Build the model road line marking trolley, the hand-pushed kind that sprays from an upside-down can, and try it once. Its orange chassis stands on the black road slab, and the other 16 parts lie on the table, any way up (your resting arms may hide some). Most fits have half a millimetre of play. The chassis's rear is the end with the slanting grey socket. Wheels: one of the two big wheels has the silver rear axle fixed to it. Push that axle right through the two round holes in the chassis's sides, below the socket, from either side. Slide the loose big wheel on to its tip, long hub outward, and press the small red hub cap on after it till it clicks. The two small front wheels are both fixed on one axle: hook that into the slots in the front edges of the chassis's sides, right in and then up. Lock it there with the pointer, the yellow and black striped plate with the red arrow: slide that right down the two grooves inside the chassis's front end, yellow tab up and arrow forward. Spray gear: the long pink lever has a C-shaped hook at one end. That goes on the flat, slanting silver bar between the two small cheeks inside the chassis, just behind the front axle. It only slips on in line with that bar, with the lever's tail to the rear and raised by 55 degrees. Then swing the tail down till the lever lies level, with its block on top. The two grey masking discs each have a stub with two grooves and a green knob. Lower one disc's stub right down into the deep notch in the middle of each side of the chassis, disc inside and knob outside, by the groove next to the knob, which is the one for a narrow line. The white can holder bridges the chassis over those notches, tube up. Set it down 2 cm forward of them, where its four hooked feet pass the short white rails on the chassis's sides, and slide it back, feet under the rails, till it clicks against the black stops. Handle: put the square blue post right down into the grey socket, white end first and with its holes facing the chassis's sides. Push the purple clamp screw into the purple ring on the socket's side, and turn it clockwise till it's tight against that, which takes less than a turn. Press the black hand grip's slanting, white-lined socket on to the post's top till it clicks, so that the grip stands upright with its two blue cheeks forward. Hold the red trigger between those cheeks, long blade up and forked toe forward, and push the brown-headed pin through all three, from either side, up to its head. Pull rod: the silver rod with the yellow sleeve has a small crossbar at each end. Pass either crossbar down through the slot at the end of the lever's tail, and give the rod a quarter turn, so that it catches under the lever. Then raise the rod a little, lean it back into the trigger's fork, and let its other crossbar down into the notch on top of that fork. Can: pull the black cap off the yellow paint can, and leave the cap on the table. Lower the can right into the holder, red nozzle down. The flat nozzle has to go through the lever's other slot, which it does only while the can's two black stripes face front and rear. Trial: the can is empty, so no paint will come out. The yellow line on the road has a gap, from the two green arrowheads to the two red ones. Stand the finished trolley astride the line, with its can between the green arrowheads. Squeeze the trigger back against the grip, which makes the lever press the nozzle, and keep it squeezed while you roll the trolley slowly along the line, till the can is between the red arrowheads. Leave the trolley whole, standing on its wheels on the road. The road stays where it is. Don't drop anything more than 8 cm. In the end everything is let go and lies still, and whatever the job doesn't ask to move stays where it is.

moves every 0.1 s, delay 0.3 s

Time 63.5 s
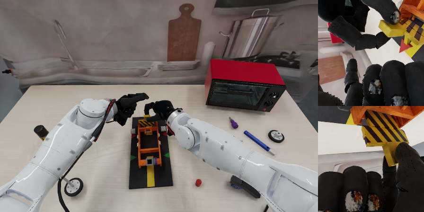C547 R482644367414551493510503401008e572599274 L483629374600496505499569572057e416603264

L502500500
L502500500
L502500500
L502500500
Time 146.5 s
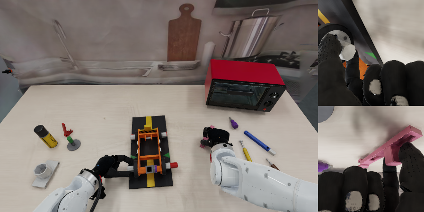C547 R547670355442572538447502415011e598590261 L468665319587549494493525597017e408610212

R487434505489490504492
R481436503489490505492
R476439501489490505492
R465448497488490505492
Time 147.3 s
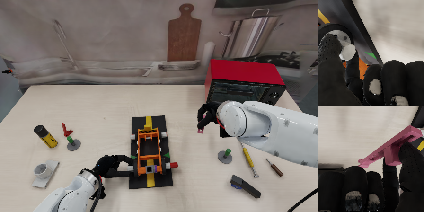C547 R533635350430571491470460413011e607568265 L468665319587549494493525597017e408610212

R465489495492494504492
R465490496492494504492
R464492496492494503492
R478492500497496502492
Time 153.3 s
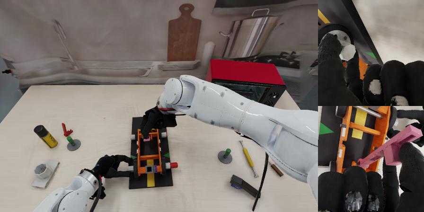C547 R481639339434536434507416447011e569575291 L468665319587549494493525597017e408610212

R502503500
R502503500
R501503500
R502503500
R502502500
R502502500
R502502501
R502502501
R501502500
R501502500
R501503502
R501504503
R502506503
R503507504
R503507504
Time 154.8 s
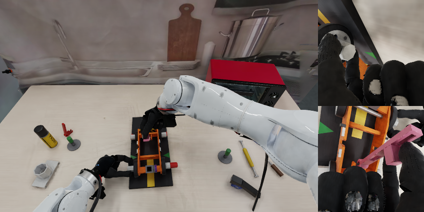C547 R481639339434536434508416446011e569575291 L468665319587549494493525597017e408610212

R504508505499501498493
R505509505
R506510506
R507510506
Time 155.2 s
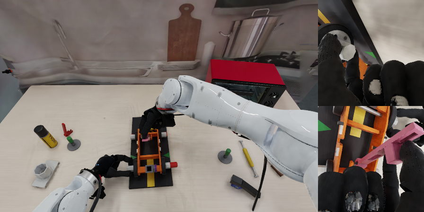C547 R480639340434535433509416447010e567575291 L468665319587549494493525597017e408610212

R507510505
R507509504
R506508503
R506508502
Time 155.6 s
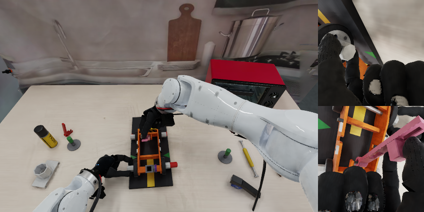C547 R480640341434535433509415447008e565575292 L468665319587549494493525597017e408610212

R506508502
R507508502
R507508502
R507508502
R507508502
R507508502
R507508502
R507508502
R507508502
R507508502
R505506501
R503504501
R502502501
R501501500
hold
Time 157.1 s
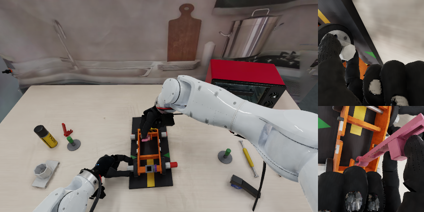C547 R480640341434535433508415447007e565576292 L468665319587549494493525597017e408610212

R502501501
R502501501
R502501501
R502501501
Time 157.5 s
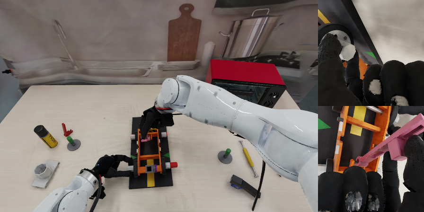C547 R479640341434536434507415447007e565575292 L468665319587549494493525597017e408610212

R502501501
R502501501
R502501501
R502501501
R502501501
R502501501
R502501501
R502501501
R502502502
R503503502501500500496
R503504503
R504505504
R504506504501502500496
R505508505
R506507504
R507507504
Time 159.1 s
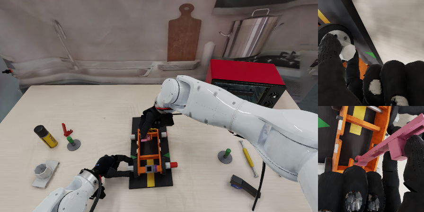C547 R479640341434535433509416447007e565576292 L468665319587549494493525597017e408610212

R506507503
R506507503
R506507503
R506507503
R507507503
R507507503
R506507503
R506507503
R507507503
R507507503
R506507503
R505505502
R503504501
R502502501
R501501500
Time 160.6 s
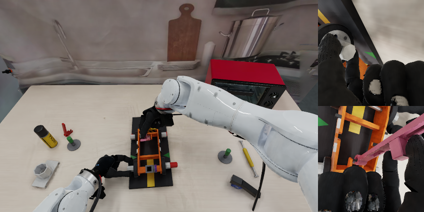C547 R479641342434535434509416446007e565576292 L468665319587549494493525597017e408610212

hold
R502501501
R502501501
R502501501
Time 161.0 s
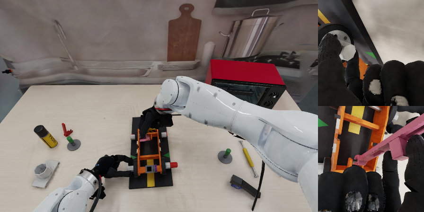C547 R478641341433536435508416446007e565576291 L468665319587549494493525597017e408610212

R502501501
R502501501
R502501501
R502501501
R502501501
R502501501
R502501501
R502501501
R502501501
R503502501501500500496
R504504502502499501496
R504505503502499502496
R505506504
R506507505501501501496
R507508506501501502496
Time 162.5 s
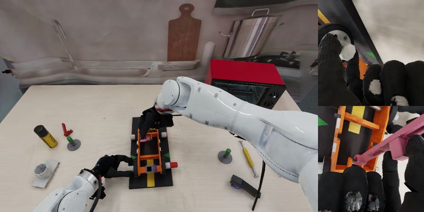C547 R478641341434535434511417445007e565576291 L468665319587549494493525597017e408610212

R507508505
R507507505
R507507504
R507507504
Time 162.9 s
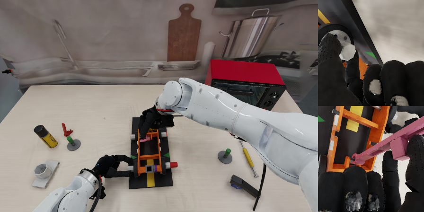C547 R478641341434533433515418445008e566577291 L468665319587549494493525597017e408610212

R507507504
R506507504
R505505502
R502501501
hold
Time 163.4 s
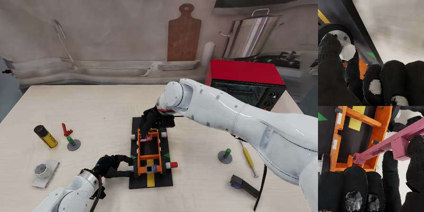C547 R479642342433534434513418444008e566577291 L468665319587549494493525597017e408610212

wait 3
R501498499500500499495
R502496497499501497495
R502495496499501497495
R501493495499500498495
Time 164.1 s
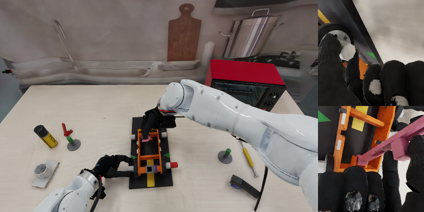C547 R480643343433535435512418444008e566577290 L468665319587548494493525597017e408610212

R500492495499499498495
R499492495499499498495
R498494496
R497495497
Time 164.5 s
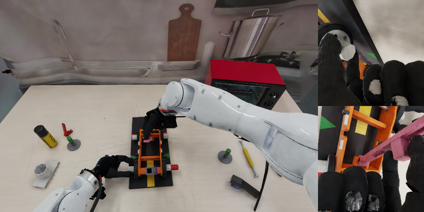C547 R482642342433537436507417445008e568576291 L469665319587548493494525597017e408610212

R497496498
R497496498
R497496498
R497496498
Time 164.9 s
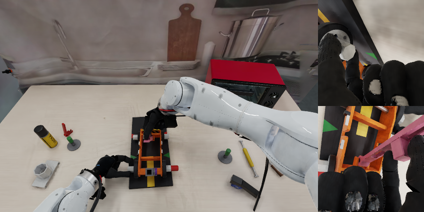C547 R483642341434538435505416446008e568576291 L468665319587548493493525597017e408610212

R497497498
R497498499
R498498499
R498498499
R498498499
hold
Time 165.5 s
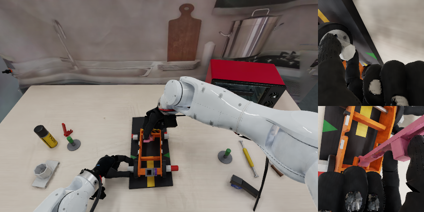C547 R482641341434538435506416446008e568575291 L468665319587548494493525597017e408610212

hold
hold
hold
hold
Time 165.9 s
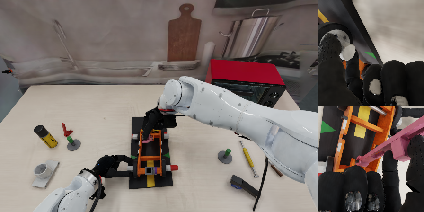C547 R482641340434537434506416446008e568575291 L468665319587549494493525597016e408610212

R502500502499499501495
R503500503498498503495
R504499503497498504495
R505500502497498504495
R503501501498499502495
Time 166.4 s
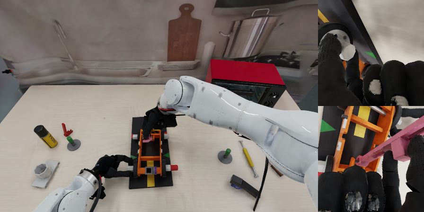C547 R482640341435535433509416447008e568575291 L468665319587549494493525597016e408610212

R501502500
R500502499
R500501499
R500501498
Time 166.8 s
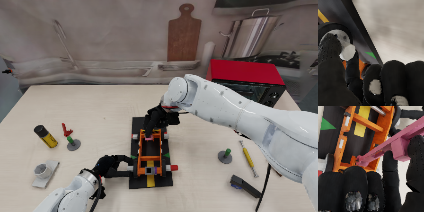C547 R483640342435531431513415449008e567576291 L468665319587549494493525597016e408610212

hold
hold
hold
hold
R501502500500499500495
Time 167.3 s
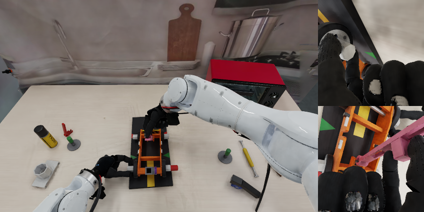C547 R483640341435531431513415449008e567576291 L468665319587549494493525597016e408610212

R501503500
R501504501
R501504501501499500495
R501504500
R501505500501499500495
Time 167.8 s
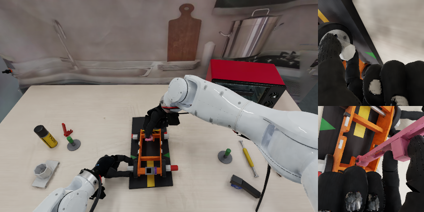C547 R483640341435531430514415450008e567576291 L468665319587549494493525597016e408610212

R501504500
R500502501
hold
hold
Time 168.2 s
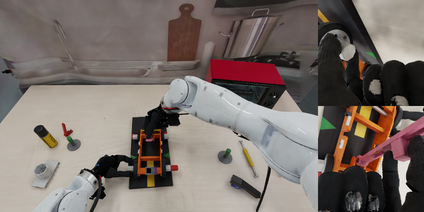C547 R483641341436531430515415449008e566576291 L468665319587549494493525597016e408610212

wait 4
R500501501
R500503502
R501503502
R501503502
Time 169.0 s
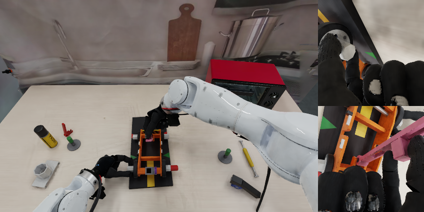C547 R483642341436531430515415449008e566577291 L468665319587549494493525597016e408610212

R501504502
R500505502
R500503501
hold
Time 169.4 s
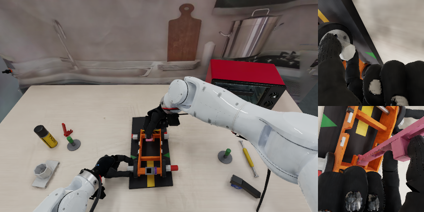C547 R483643342436531430515415449008e565577291 L468665319587549494493525597016e408610212

hold
hold
hold
R501502499
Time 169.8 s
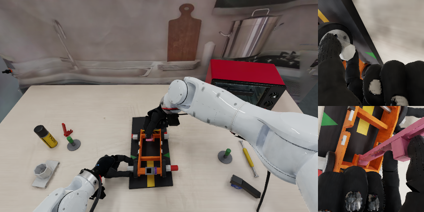C547 R483643343436531430515416449008e564577291 L468665319587549494493525597016e408610212

R501503499500499501495
R501503500
R500503500501499500495
hold
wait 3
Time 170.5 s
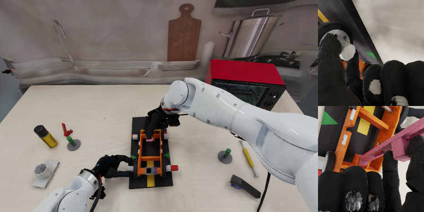C547 R484644343437531429517416448008e565577291 L468665319587549494493525597016e408610212

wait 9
R501504495508500500495
R501506491515500500495
R502509487517500500495
R502510486518500500495
R503511487518500499495
R503512487517500499495
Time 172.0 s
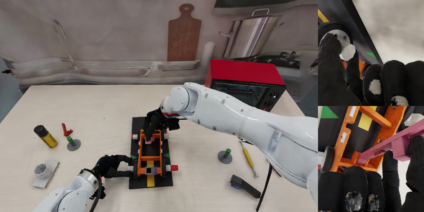C547 R483645341436541435517425436008e571578289 L468665319587549494493525597016e408610212

R503513488517500500495
R503513489518500500495
R503514490517501499495
R503514491517501499495
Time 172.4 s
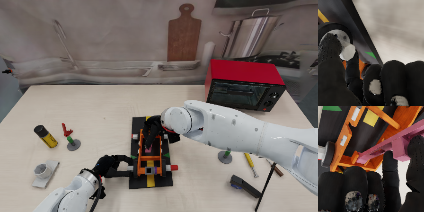C547 R483647337436557448518445418008e581581283 L468665319587549494493525597016e408610212

R503509495510501500495
R503507497508501500495
R502507498510501500495
R502508497511501500495
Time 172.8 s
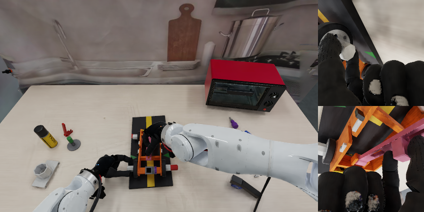C547 R483652334436568464518467407008e585584278 L468665319587549494493525597016e408610212

R502507498510500500495
R502507498510500500495
R502507499510501500495e501511490
R502506499507501500495e500510492
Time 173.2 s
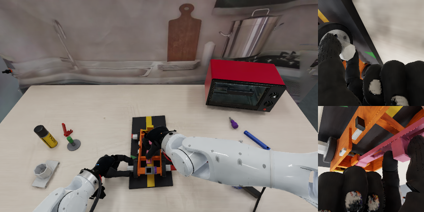C547 R483655332436573475518482403008e586587276 L468665319587549494493525597016e408610212

R502503501
R503502501
R503502501
R503502501
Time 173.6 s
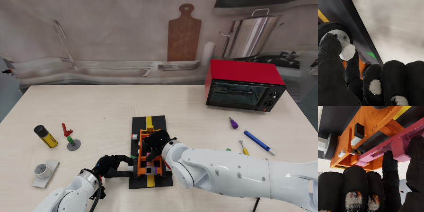C547 R483657332436575484518494402008e586590273 L468665319587549494493525597016e408610212

R503502501
R503502501
R503502501
R503502501
R503502501
R503502501
R503502501
R503502501
R503502501
R501502503499498499495 L500500500500497500490
R498501504500495499495 L500500500500494500490
R499501502500497499514 L500500500500496500490
R501501498
R501501496
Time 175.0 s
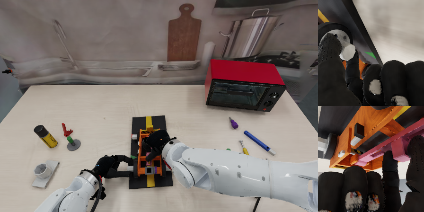C547 R482657332437575481522494403008e586590273 L468665319587549497489525596016e409610211

R501500495499500500493
R501500494499500500509
R502500495500501500514
R501500498500500500506
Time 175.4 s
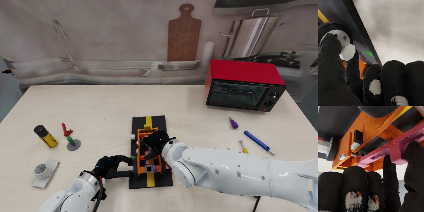C547 R482657331437575481523494403016e586590274 L468665319587549498488525596016e410610210

hold
hold
hold
hold
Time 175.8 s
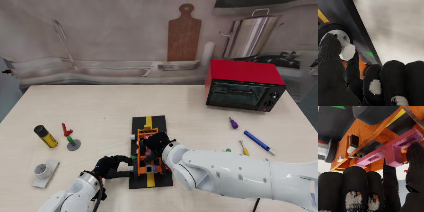C547 R482657329437575481523494403024e587590273 L468665319587549498488525596016e410610210

hold
R502495502
R503491502
R502488503
R502487503
R508486504500501498500
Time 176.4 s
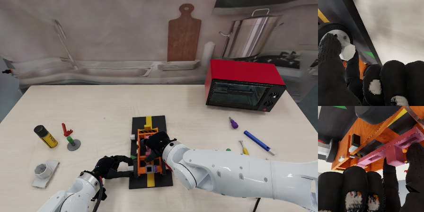C547 R483657330437576481523494403024e588589273 L468665319587549498488525596016e410610210

R514484505501501496500
R523488505502501493500
R532496503503502489500
R527500501502502491500
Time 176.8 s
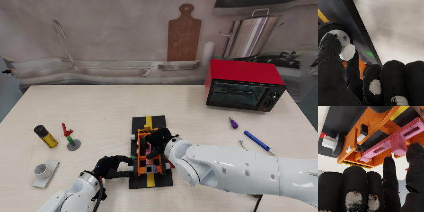C547 R486652331439577481522493403024e590586273 L468665319587549498488525596016e410610210

R526499500501501491500
R532500500502501489500
R534500502503501489500
R533501501502501489500
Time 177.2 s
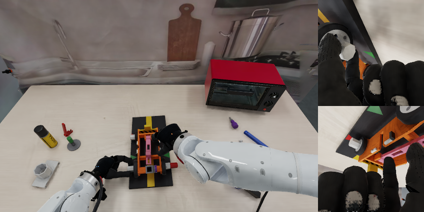C547 R499650332451586485518493402024e596579272 L468665319587549498488525596016e410610210

R534500501502502488500
R533500501502502489500e511492491
R532500500502502489500e511494490
R534501501502502489500
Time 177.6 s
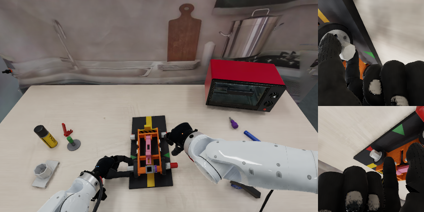C547 R511651333464592488516494401024e601575270 L468665319587549498488525596016e410610210

R532500501502501489500
R533501501502502489500
R534501501502502489500
R533501501502502489500
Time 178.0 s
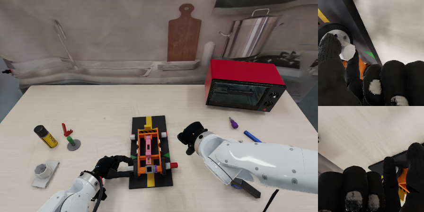C547 R526651333479598492512495401024e605571267 L468665319587549498488525596016e410610210

R533501501502501488500
R534502500502501488500
R533502500502502489500
R531503500502502490500
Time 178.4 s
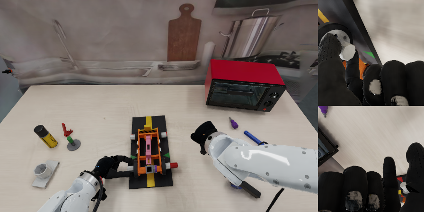C547 R540651334496600496509496400024e608567265 L468665319587549498488525596016e410610210

R528502501502501491500
R525503501501501492500
R520502501501501493500e503503494
R513502500501501495500e502504495
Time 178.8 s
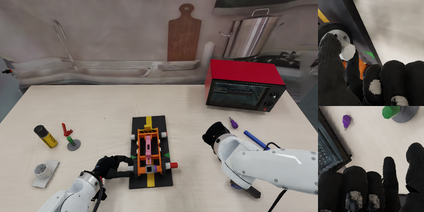C547 R553652335512599499506498400024e610565263 L468665319587549498488525596016e410610210

R509504499
R508505500501501498500
R508505501501501497500
R506506499
